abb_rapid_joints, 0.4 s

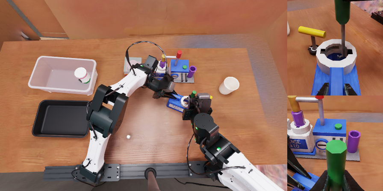R joints 35 48 19 5 32 13, 286 -165 176, 94 0 -34, 0 -100 0, 13. L joints -29 133 97 -44 70 79, 323 -108 105, -40 -85 -35, -90 43 0, 14. Camera 68 36 801, 35 0 -94, -3 -100 -1
T_ROB_R: MoveAbsJ [34.9,47.6,19.2,5.3,31.6,13.2], vmax, fine, tool0;
T_ROB_R: g_MoveTo 13.0;
T_ROB_L: MoveAbsJ [-28.6,133.2,97.5,-44.5,69.6,79.3], vmax, fine, tool0;
T_ROB_L: g_MoveTo 13.9;

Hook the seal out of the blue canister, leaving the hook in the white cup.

T_ROB_R: MoveAbsJ [35.9,46.1,18.8,3.9,32.2,14.5], vmax, fine, tool0;
T_ROB_R: g_MoveTo 0.0;
T_ROB_L: MoveAbsJ [-28.8,133.2,97.5,-44.6,69.6,79.3], vmax, fine, tool0;
T_ROB_L: g_MoveTo 0.0;
